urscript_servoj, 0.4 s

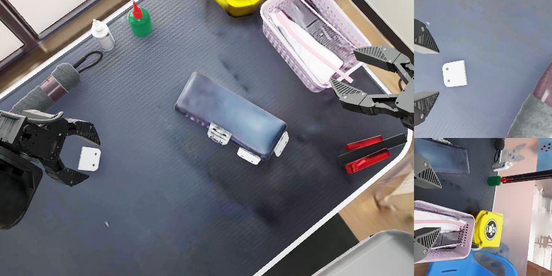R joints -15 -116 85 -150 -57 -28 -34, 297 -301 179, 78 21 -59, 28 -96 3, 61. L joints -67 46 -80 -90 174 7 81, 439 155 63, -22 -19 -96, 64 -77 0, 59. Camera 203 43 960, 16 -10 -98, -55 -83 0
servoj([-0.2563, -2.0212, 1.4915, -2.6151, -0.9924, -0.4958, -0.5904]) # right
rq_move(111) # right
servoj([-1.1655, 0.8104, -1.3976, -1.5724, 3.0441, 0.1266, 1.4099]) # left
rq_move(116) # left

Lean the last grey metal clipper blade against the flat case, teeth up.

rq_move(109) # right
servoj([-0.9963, 0.7314, -1.1469, -1.3019, 3.1296, 0.2724, 1.5191]) # left
rq_move(113) # left
